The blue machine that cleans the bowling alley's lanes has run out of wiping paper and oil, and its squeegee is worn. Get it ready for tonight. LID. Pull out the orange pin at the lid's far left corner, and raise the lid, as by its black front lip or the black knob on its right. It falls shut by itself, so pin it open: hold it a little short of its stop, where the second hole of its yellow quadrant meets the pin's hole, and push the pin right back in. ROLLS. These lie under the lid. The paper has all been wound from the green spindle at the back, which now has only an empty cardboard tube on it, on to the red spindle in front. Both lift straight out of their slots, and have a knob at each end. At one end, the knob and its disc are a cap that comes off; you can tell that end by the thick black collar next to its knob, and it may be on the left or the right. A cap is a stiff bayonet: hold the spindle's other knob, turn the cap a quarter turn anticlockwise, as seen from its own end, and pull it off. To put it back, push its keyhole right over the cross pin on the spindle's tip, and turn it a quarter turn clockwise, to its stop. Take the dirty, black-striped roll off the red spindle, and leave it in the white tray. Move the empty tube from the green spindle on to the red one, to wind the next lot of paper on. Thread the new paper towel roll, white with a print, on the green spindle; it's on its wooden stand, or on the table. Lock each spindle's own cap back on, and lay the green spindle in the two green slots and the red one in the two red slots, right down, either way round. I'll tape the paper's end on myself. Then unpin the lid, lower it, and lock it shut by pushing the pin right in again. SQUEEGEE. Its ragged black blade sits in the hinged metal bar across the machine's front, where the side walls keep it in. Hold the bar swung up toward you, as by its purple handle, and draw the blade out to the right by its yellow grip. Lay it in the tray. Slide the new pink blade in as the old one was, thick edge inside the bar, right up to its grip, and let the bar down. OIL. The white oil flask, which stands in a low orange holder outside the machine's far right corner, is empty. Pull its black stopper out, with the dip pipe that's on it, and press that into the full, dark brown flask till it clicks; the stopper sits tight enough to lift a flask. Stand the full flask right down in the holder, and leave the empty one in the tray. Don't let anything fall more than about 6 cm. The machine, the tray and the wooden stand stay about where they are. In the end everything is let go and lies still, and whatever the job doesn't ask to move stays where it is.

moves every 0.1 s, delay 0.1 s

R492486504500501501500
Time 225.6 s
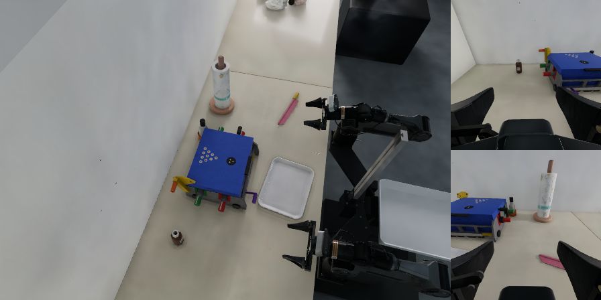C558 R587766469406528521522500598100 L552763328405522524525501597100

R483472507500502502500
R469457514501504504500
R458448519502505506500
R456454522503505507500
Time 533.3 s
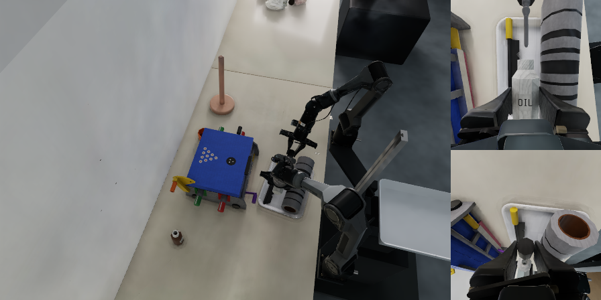C558 R573790431469583454592514464025 L557790395514595528592498462040

R493459516505492507490 L496537500
R492468512505493506490 L497528500
R488476507506489508490 L497521500
R483480502507486511490 L498518500
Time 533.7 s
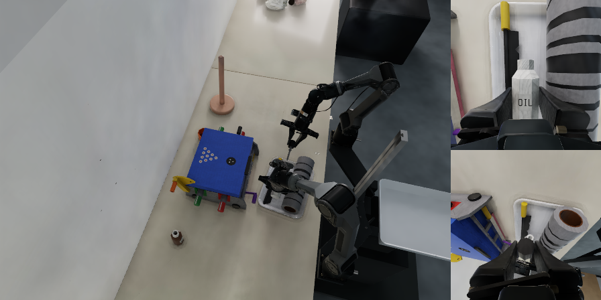C558 R571779436468583455594520471025 L556800395514595528592498461040

R479480501508483514490 L498515499
R476480500509483514490 L499514499
R476482499510482514490 L499510498
R476483499510482514490 L499506498
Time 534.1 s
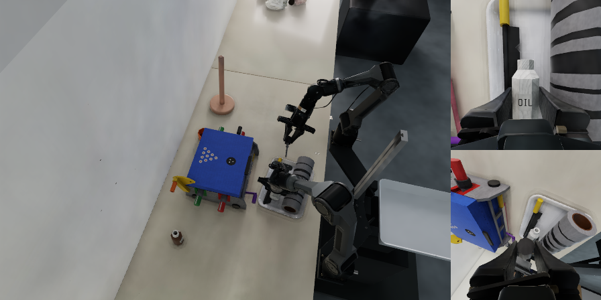C558 R565773436464582456593534487025 L556804395514595528592498461040

R477483497510482514490 L499504498500498500514
R477482497510482514490 L499504498500498500511
R476482496510482514490 L498490494500498500509
R476482496511482514490 L497476489
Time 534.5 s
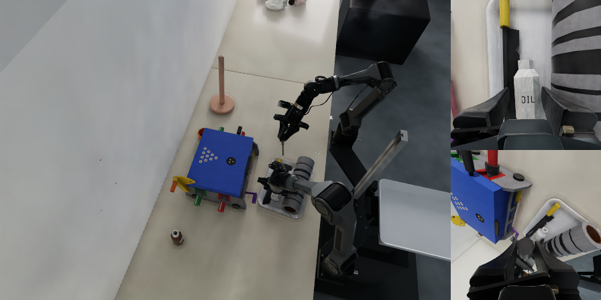C558 R559767436460581457587548508025 L556804395514595528592499461050

R483488497508487510490 L497477490
R484488498507488510490 L495472488499498500500
R483487497508488510490 L492467488500497502500
R483488497507489509490 L491467490500497503500
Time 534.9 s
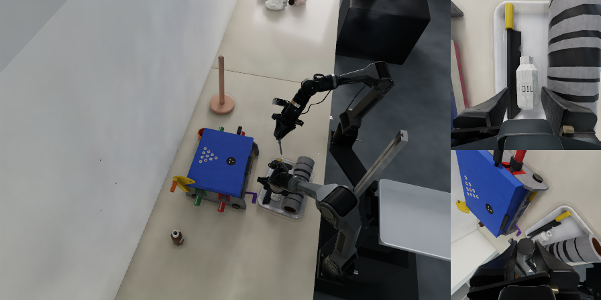C558 R554763435457579457579556525025 L554796393512595529593499463050

R482487496507489510490 L485466490503495507516
R482487496508487511490 L480466489504492511516
R484488496508488510490 L480470490505491511509
R482485496509487511490 L478471488505489512500
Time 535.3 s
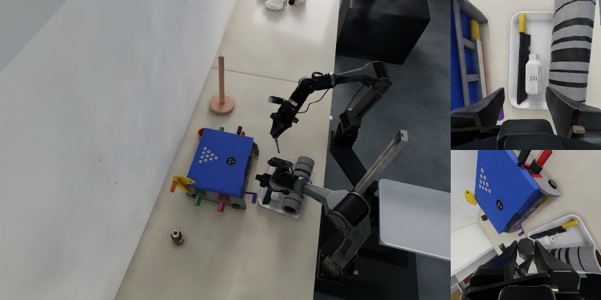C558 R549759434455578457570561538025 L550785390503594533594508468065

R479483495509486512490 L474471487507487514500
R483487496507489510490 L479479490505489511500
R483487496508488510490 L477478490506488512500
R481485495509487512490 L474477488507487514500
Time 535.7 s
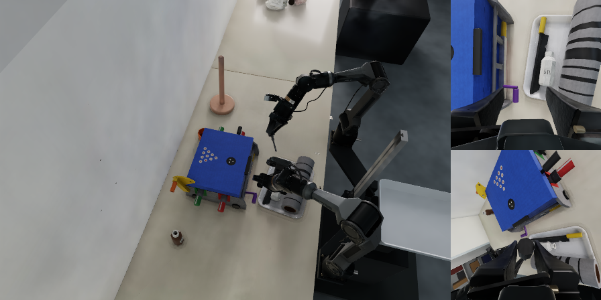C558 R544755434452576457557564551025 L543777387487591538595522480066

R478481493511484514490 L469474485509484516500
R477480493512483515490 L466473485510483517500
R477480493512483515490 L464475484511482516500
R478480493512484515490 L463477484512482516500
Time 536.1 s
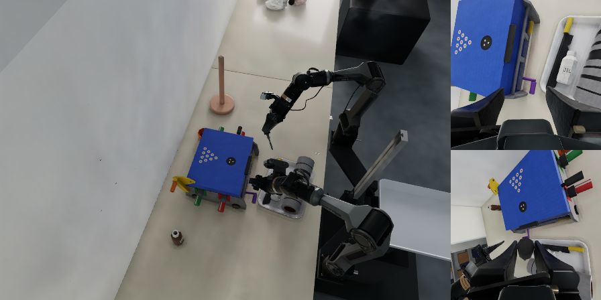C558 R538749432449574456539565565025 L535769383467584542592538497066

R478480493512484516490 L461479484512482516500
R478480492512484516490 L460481484513482515500
R478481492512484516490 L458483482513483515500
R478480491512484515490 L457486482514484514500
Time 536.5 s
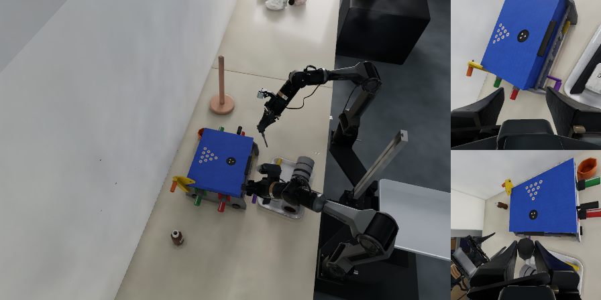C558 R532743430445571456517561577025 L523764377446572543584551521066

R484486493509489511490 L469489488511489510500
R486486493508489510490 L469493488511491509500
R485486493508489511490 L467498485512490508500
R485486493508490511490 L469500485511491507500
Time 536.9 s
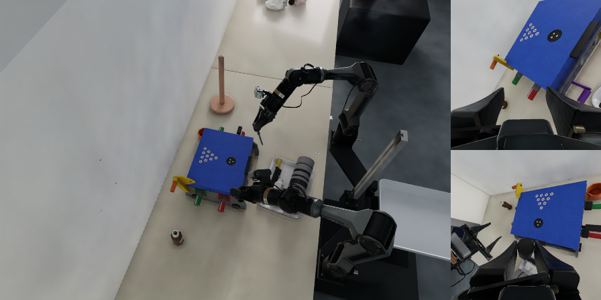C558 R527738429443569455500554584025 L512761372432560543573557538066

R486486493507490511490 L467502484512492505500
R486486492507490511490 L465504482514492504500
R485485492508490511490 L463506480515493503500
R485484491507490511490 L466510479514495501500
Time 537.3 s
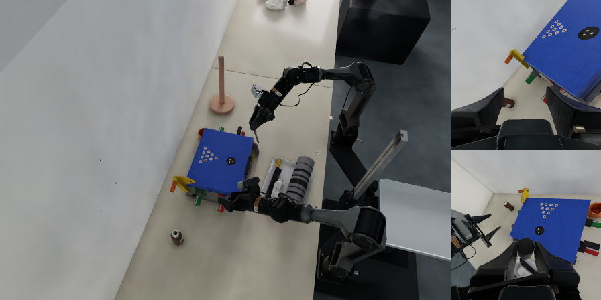C558 R524735428441567454485546587025 L500762366424550541565555553066

R485484490507490511490 L468513478514496499500
R486485491508490511490 L468514478514496498500
R489489492505492509490 L477507486511498499500
R489489492505492509490 L478507486511499499500
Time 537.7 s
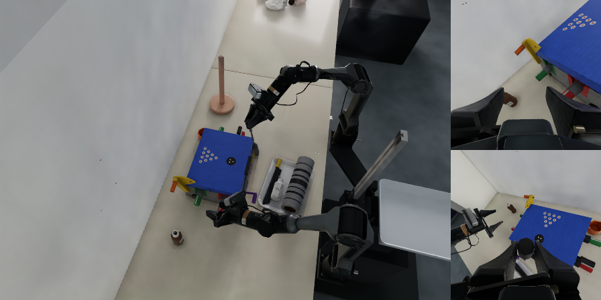C558 R520730425439564453470536588025 L489769357422547542562545565066

R488488492506492509490 L476510484511499499500
R486485491507491511490 L472514479513498497500
R490488492505493508490 L479510485510499498500
R490488493505493509490 L480511485511499498500
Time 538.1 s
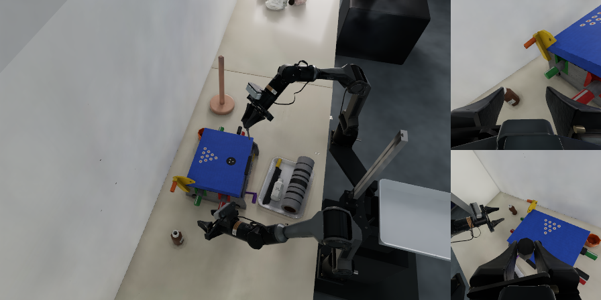C558 R517728424438562452462529588025 L482773351422545544561537570066

R489488492505492509490 L479514483512500498500
R487486491506491511490 L476518479514499497500
R490488492504493509490 L483513485511500497500
R490488491505493509490 L484514486512500498500
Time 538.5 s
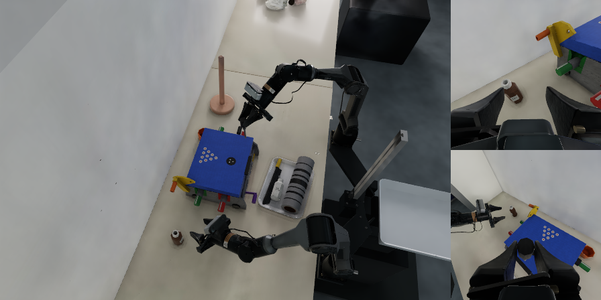C558 R514725423437560451452519585025 L475781343423543547560524576066

R490488491505493509490 L484516487513501498500
R490487491505493509490 L483517485513501498500
R491489492505493509490 L485515486512501498500
R493492493503495506490 L491507493508501500500
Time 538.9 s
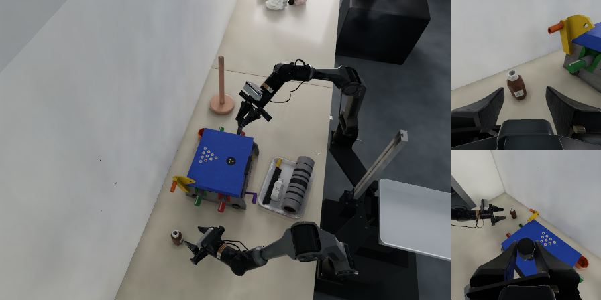C558 R512723422436558450445511583025 L470787338424540551560514579066

R494492493502496506490 L493505495507501500500
R494492493502496506490 L494505496507501501500
R494491492502496506490 L494505495507501500500
R493491492502496506490 L495505495506501500500
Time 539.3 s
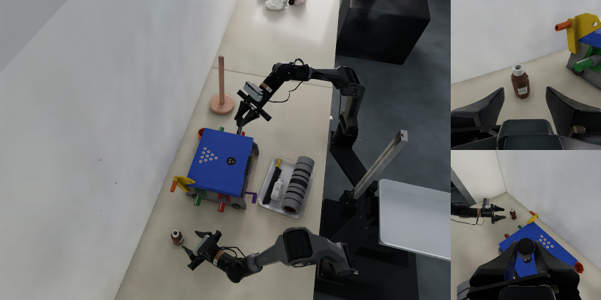C558 R511721421435557450441504581025 L468791335424537554560507580066

R494492493501497505490 L496503496506501500500
R495493493501497505490 L496502497506501501500
R495493494501497505490 L496502497506501501500
R494492493501497505490 L496503497505501501500
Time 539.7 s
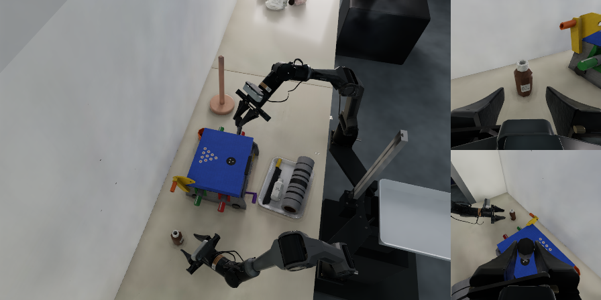C558 R510721420435557449439501579025 L467793334424536555560504580066

R495492494500498504490 L497501498504501501500
R496494494500498503490 L499498499503501501500
R497495494 L499496501
R497496495 L499496501
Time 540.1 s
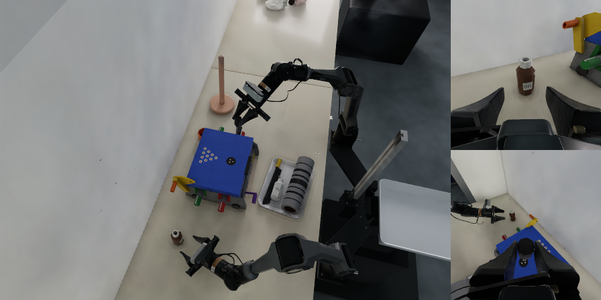C558 R510720420435556449438499578025 L466794333424535556560501580066

R497496495 L499496501
R497495495 L500496501
R497496496 L500497501
R498497497
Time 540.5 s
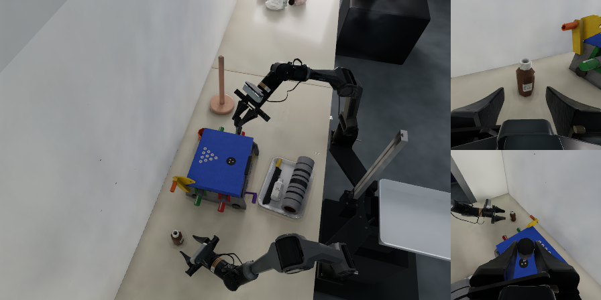C558 R509719419435556448437498577025 L466793333425533556560501580066

R499498499
R499498500
R498499501
hold
